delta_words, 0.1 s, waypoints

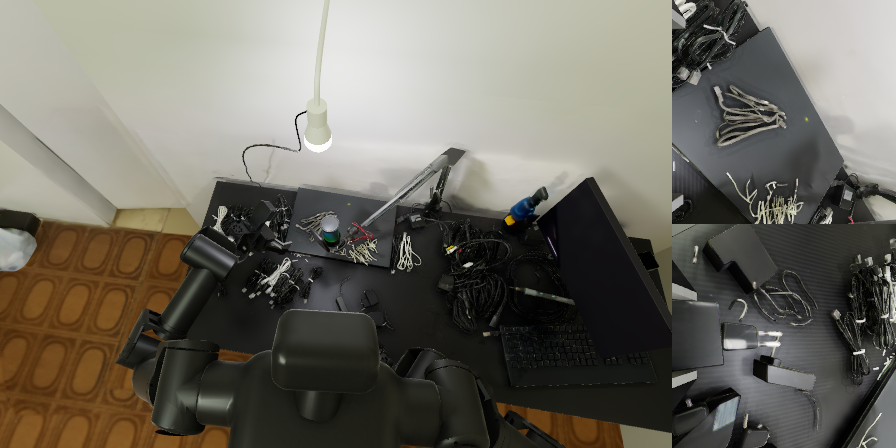R 81 1195 148, -36 82 44, 77 0 63, 53. L -147 1105 474, 54 71 45, 64 0 -77, 107. Camera 1261, 2 91 41, 100 -2 0

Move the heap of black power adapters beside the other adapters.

R left 1 down 20 tipaway 0 open 16 L right 0 tipaway 0 close 1
